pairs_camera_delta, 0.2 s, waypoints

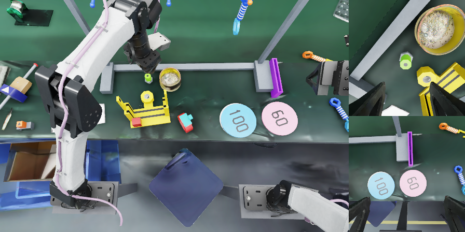R 365 -84 461, 0 -16 99, 100 2 1, 90. L -97 -173 681, 2 28 96, 70 68 -21, 54. Camera 715, -2 -30 -95

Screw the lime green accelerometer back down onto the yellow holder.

R: position x=+0 y=+0 z=+0 | L: position x=-2 y=+4 z=+19 rotation rx=-1.5 ry=-0.4 rz=+1.2 grip=+1
